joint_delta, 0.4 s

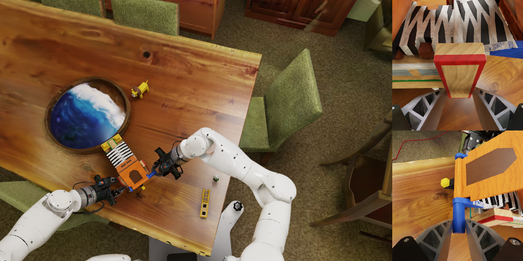R joints 150 64 -157 -87 8 4 69, 377 132 145, -16 67 -72, 75 56 35, 15. L joints -97 -14 139 -110 -61 -7 -28, 344 283 87, 41 -58 -70, -81 -58 0, 31. Camera 55 -39 1285, 41 -1 -91, -4 -100 -1

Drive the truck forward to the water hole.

R495501498503497495493485 L500500500499500499500488
